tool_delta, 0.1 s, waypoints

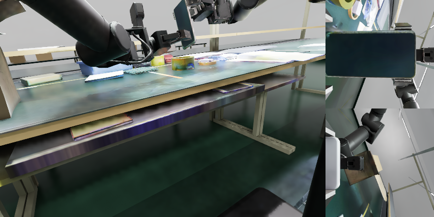R 73 -106 709, -87 -1 -50, -47 34 81, 78. L 71 3 661, 86 0 51, 47 -35 -81, 90. Camera 126, -3 35 94, 100 9 0

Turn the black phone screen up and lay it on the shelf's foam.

R500500500500500500459 L499501504500500500499
